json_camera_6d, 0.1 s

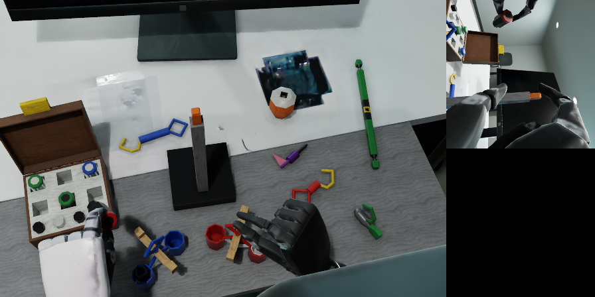R 24 103 674, -89 -45 11, 11 -44 -89, 36, tips 3 86 174, 5 145 186, -7 91 119, -27 92 121, -46 95 119. L -168 103 684, 14 -50 85, -13 -87 -48, 25, tips 14 103 164, 16 153 170, 22 103 108, 41 105 108, 58 110 104. Camera 868, 0 -48 -88
{"right": {"position": [0.024, 0.103, 0.674], "rotation": [-0.450, 0.780, -0.436, 0.109, -0.436, -0.893], "gripper": 0.036, "thumb": [0.003, 0.086, 0.174], "index": [0.005, 0.145, 0.186], "middle": [-0.007, 0.091, 0.119], "ring": [-0.027, 0.092, 0.121], "little": [-0.046, 0.095, 0.119]}, "left": {"position": [-0.168, 0.103, 0.684], "rotation": [-0.981, 0.045, 0.186, -0.132, -0.865, -0.484], "gripper": 0.025, "thumb": [0.014, 0.103, 0.164], "index": [0.016, 0.153, 0.170], "middle": [0.022, 0.103, 0.108], "ring": [0.041, 0.105, 0.108], "little": [0.058, 0.110, 0.104]}}

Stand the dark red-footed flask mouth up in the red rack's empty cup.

{"right": {"position": [0.025, 0.103, 0.674], "rotation": [-0.450, 0.779, -0.436, 0.109, -0.437, -0.893], "gripper": 0.034, "thumb": [0.003, 0.086, 0.173], "index": [0.005, 0.145, 0.186], "middle": [-0.007, 0.091, 0.119], "ring": [-0.027, 0.092, 0.121], "little": [-0.046, 0.095, 0.119]}, "left": {"position": [-0.124, 0.115, 0.670], "rotation": [-0.951, -0.195, 0.240, 0.030, -0.830, -0.557], "gripper": 0.014, "thumb": [0.014, 0.103, 0.164], "index": [0.016, 0.153, 0.170], "middle": [0.022, 0.103, 0.108], "ring": [0.041, 0.105, 0.108], "little": [0.058, 0.110, 0.104]}}
